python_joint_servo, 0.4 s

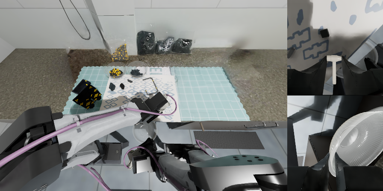R joints 97 96 18 5 24 -20, 56 -31 -68, 37 31 -88, 83 32 46, 9. L joints -54 95 53 -26 -2 2, 196 -29 25, 24 -28 -93, -82 -57 -4, 31. Camera 67 -2 561, 45 1 -89, 1 -100 -1
right.servo_j([1.690, 1.677, 0.315, 0.086, 0.417, -0.346])
right.gripper.move(0.009)
left.servo_j([-0.942, 1.666, 0.932, -0.462, -0.028, 0.039])
left.gripper.move(0.031)

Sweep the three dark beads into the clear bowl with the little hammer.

right.gripper.move(0.000)
left.servo_j([-1.000, 1.609, 1.024, -0.620, 0.025, 0.070])
left.gripper.move(0.027)
